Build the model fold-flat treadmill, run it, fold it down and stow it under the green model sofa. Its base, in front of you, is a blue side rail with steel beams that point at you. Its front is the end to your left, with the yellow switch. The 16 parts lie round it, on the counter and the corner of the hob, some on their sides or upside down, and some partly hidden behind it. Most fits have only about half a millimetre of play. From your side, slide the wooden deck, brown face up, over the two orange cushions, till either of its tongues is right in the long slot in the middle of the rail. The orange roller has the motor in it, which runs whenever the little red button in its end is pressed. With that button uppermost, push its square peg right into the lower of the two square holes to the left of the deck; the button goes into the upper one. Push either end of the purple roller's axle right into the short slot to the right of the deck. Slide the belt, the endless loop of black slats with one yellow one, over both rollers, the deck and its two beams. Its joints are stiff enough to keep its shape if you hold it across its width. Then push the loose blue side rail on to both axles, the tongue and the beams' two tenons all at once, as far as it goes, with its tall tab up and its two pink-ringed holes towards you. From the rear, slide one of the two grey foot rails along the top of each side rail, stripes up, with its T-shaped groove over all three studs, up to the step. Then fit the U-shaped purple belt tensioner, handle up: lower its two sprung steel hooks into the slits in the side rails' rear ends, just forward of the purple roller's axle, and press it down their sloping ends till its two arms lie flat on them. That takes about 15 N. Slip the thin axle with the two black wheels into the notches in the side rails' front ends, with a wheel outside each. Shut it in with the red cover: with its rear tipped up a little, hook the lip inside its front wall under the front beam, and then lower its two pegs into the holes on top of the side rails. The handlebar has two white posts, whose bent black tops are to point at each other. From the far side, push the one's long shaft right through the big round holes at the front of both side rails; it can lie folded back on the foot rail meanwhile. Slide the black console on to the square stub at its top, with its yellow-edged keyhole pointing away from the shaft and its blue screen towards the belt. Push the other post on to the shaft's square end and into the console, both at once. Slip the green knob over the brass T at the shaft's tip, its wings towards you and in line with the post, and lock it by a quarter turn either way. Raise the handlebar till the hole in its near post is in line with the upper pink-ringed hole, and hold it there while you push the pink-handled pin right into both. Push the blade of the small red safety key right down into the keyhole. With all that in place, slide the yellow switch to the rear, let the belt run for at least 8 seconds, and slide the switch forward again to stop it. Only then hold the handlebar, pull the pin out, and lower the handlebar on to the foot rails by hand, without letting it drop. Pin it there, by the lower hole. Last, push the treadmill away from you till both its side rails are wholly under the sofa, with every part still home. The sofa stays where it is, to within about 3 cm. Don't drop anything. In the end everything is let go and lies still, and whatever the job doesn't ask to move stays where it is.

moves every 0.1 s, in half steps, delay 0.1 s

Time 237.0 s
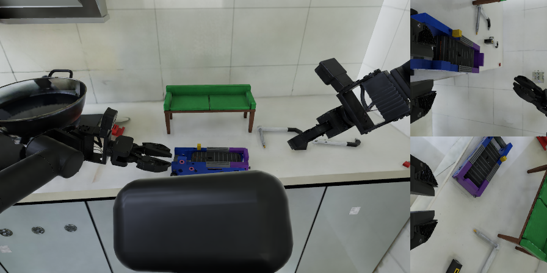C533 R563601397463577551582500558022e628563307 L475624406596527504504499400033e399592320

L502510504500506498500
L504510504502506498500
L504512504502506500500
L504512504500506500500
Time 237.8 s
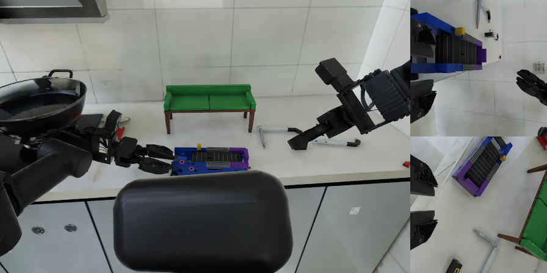C533 R563601397464578552582500558022e628562306 L476627407596526498498500400033e406595325

hold
L518504501
L534508500
L538510496
L530510495
L524510497
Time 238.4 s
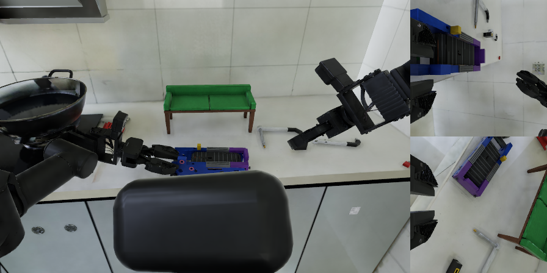C533 R563601397464578552582500558022e628562306 L481628407597526498498500400033e407595326

L522508497
L518508497
L514506497
L514506497
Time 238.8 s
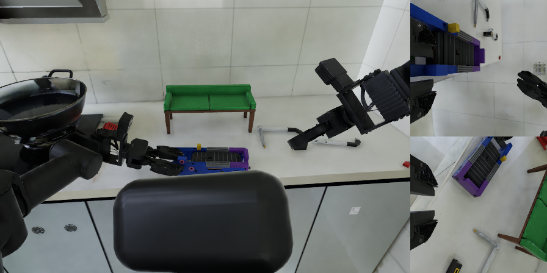C533 R563601397464578552582500558022e628562306 L485629407597526498498500400033e408596326

L516506497
L518508497
L512506497
L506504496500502500466
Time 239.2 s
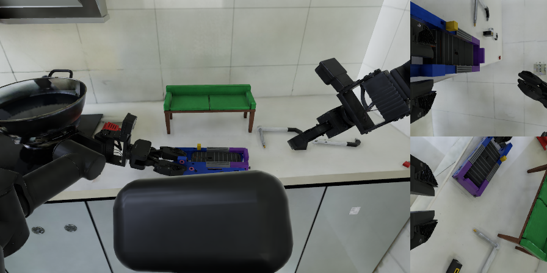C533 R563601397464578552582500558022e628562306 L487630407597526498498500400033e408596326

L502502498500502500466
L502504498500500500475
L502502500500500500485
L502502500500500500484
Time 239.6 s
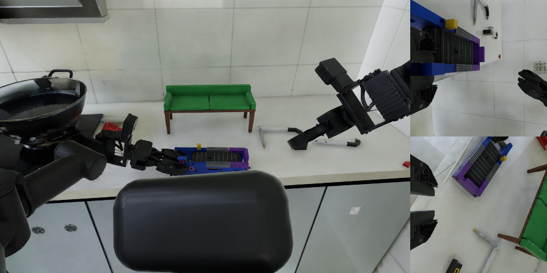C533 R563601397464578552582500558022e628562306 L487630407597526497497500400016e408596326

L502502500500500500484
L502502498
L500502500
L502502500
L502502500
L502502498
L500502498
L502502500
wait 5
L506502496500496500490
L512502493500494500490
L515502489498494502490
L510502490
L510502490500498500490
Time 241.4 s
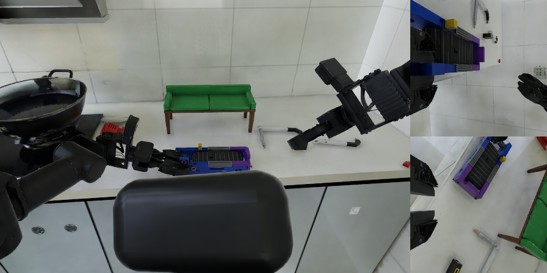C533 R563601397464578552582500558022e628562306 L489630406597526502502500400016e405596324

L513502489
L515502487500496500490
L511502488
L506502490
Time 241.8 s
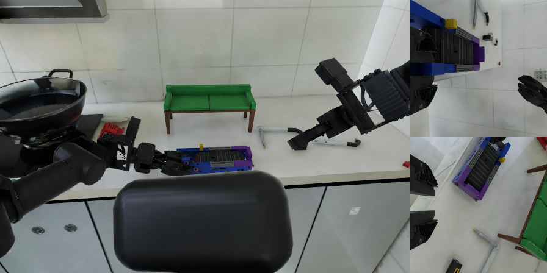C533 R563601397464578552582500558022e628562306 L491630406596526505505501400016e403596323

L504502494
L504502494
L502502494
L502502494
L504502494
L504502494
L502502494
L502502494
L504502494
L504502494
L502502494
L502502494
L504502494
L504502494
L502502494
L502502494
L504502494
L504502494
L502502494
L502502494
L504502494
L504502494
L502502494
L502502494498502500521
L504502494498502500521
L502502494498502500518
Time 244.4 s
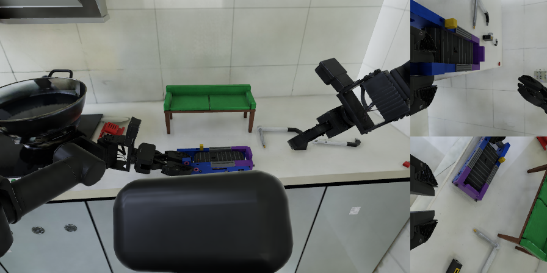C533 R563601397464578552582500558022e628562306 L491630405596526504505500400028e403596322

L502500500500500500508
hold
hold
hold
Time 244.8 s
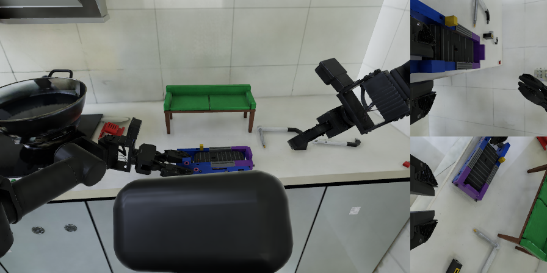C533 R563601397464578552582500558022e628562306 L491630405596526504505500400035e403596322

hold
L484494501
L470490503
L450484508
L437480509
L437462515504488502500
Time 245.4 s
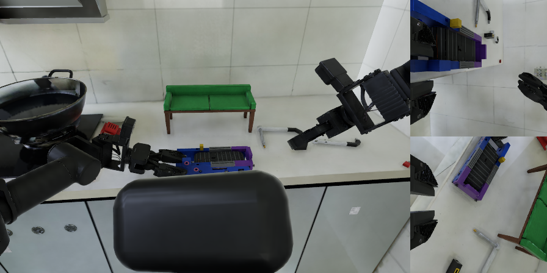C533 R563601397464578552582500558022e628562306 L484629404596526503503499400035e400594320

L443446517504478506500
L449440518504472510507
L451446518505468512507
L449454522505466512509
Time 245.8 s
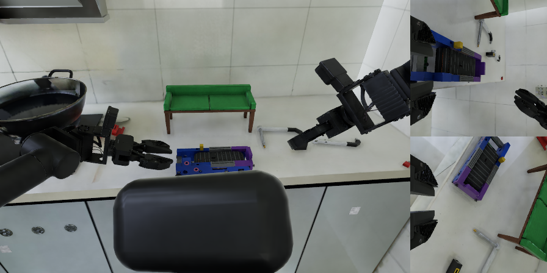C533 R563601397464578552582500558022e628562306 L473620409592533523524503403040e391588313

L447458523503466512506
L445462529503466512507
L442462531505466512505e478486467
L442466535503466512506e483490475
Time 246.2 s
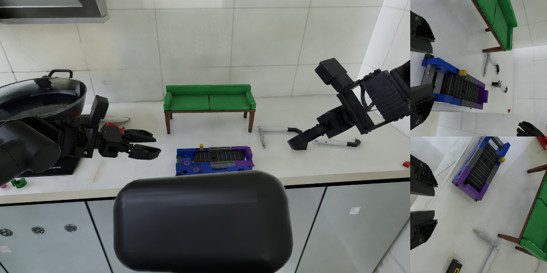C533 R563601397464578552582500558022e628562306 L463615414581539543544507410046e385583306

L440470537503466512505
L440476541503466512507
L440476541505466512505
L465484524504480508500
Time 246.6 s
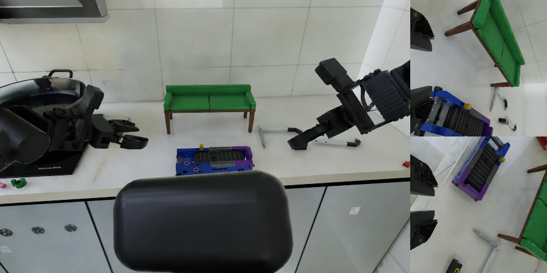C533 R563601397464578552582500558022e628562306 L449610424561545565567515427054e383580303

L467488524502480508505
L450490540502470510500
L469488527504482506500
L467490528504480506505
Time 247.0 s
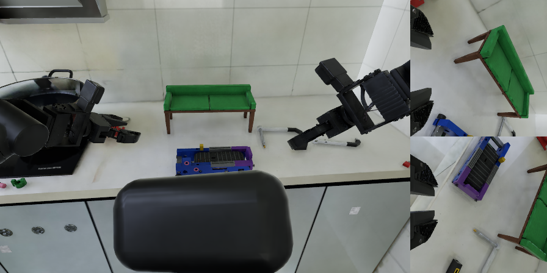C533 R563601397464578552582500558022e628562306 L442609429548548573576520438058e384578303

L448496542504470510500
L467494528502480506500
L468496531502480506500e513508519
L452502544504470510500e519510529
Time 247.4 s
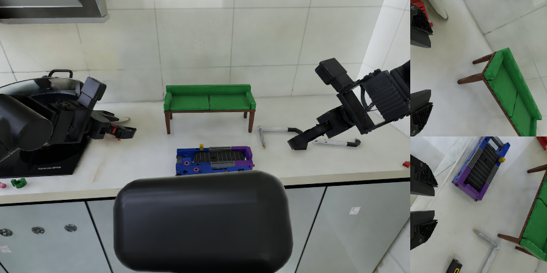C533 R563601397464578552582500558022e628562306 L435609435534549580583525450062e385578306

L448510550503466512500
L450516548501466512500
L456520548501466512500
L458524546501464512500
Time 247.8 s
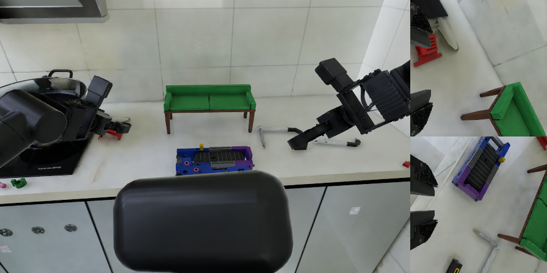C533 R563601397464578552582500558022e628562306 L424611445508549587590534472062e390580313

L462532544501466512500
L466534542502466510500
L481524525500480506500
L489526519500486504500
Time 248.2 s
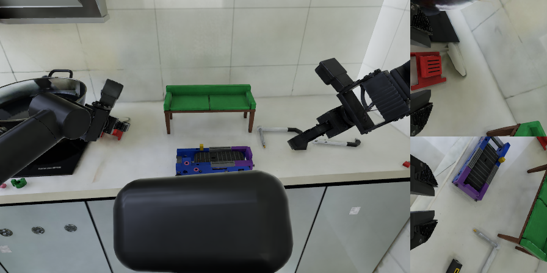C533 R563601397464578552582500558022e628562306 L417617454483547587590543495062e399583322

L479524523502484504500e531522524
L483530521500486504500
L485524517500488504500
L487516513500492502500
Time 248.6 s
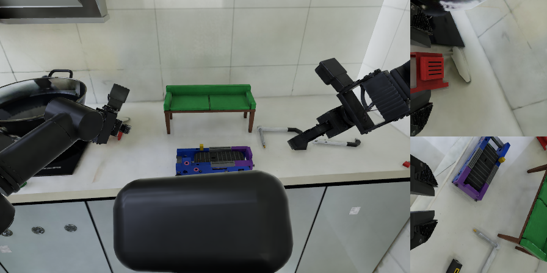C533 R563601397464578552582500558022e628562306 L414622458473546585589546504062e405585326

L493514512
L492514510
L492514508
L492514508
